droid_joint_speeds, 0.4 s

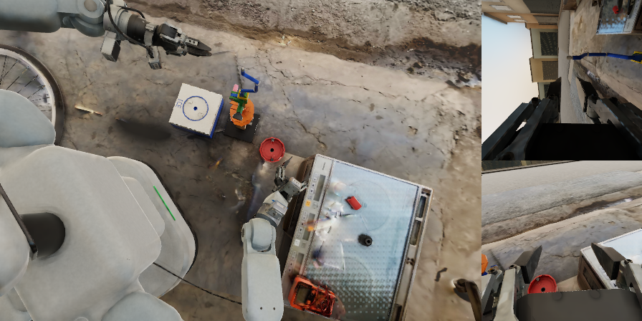R joints -12 26 -66 109 70 13 30, 537 -171 324, 86 32 -39, 34 -94 -4, 76. L joints 35 18 21 -123 12 -25 -25, 442 208 621, 65 -75 -10, -8 6 -99, 22. Camera 319 -126 1253, 6 9 -99, 83 -56 0

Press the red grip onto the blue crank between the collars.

[-0.25, -0.10, 0.29, -0.40, 0.17, 0.02, -0.26, 0.24, 0.00, 0.00, 0.00, 0.00, 0.00, 0.00, 0.00, 0.78]
